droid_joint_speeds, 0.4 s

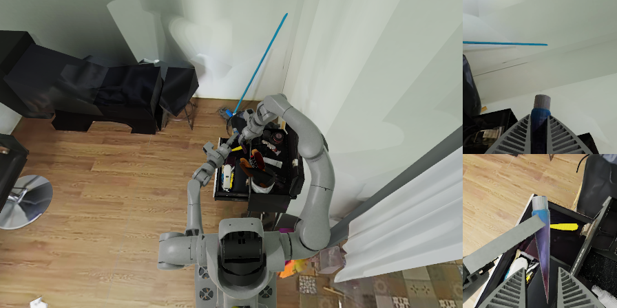R joints 64 -18 -127 -57 144 -65 -9, 620 -63 185, 16 25 -95, 38 -91 -18, 38. L joints 46 -7 -1 -99 -74 39 10, 682 -20 160, 82 -56 -11, -5 -26 96, 17. Camera -163 38 1340, 52 -2 -85, -4 -100 0

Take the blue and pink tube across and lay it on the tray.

[-0.06, -0.06, 0.00, -0.10, -0.16, 0.14, 0.14, 0.67, 0.00, 0.00, 0.00, 0.00, 0.00, 0.00, 0.00, 0.90]
